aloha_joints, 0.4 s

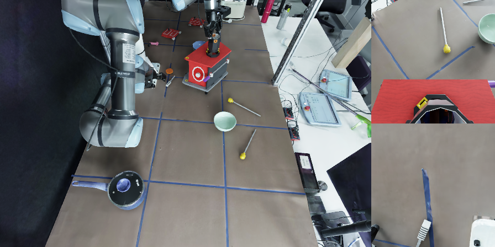R joints -5 -90 120 -48 70 178, 158 -140 86, 25 46 -85, -97 7 -24, 87. L joints -39 -153 -98 -73 -109 -31, 505 -36 345, 21 -16 -96, -60 -80 0, 66. Camera 404 -1125 1024, -3 57 -82, 100 7 1
[-0.678, -2.666, -1.719, -1.278, -1.900, -0.533, 0.75, -0.096, -1.569, 2.092, -0.843, 1.217, 3.114, 1.00]

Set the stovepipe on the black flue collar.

[-0.676, -2.661, -1.716, -1.283, -1.897, -0.536, 0.29, -0.096, -1.569, 2.092, -0.843, 1.217, 3.114, 1.00]
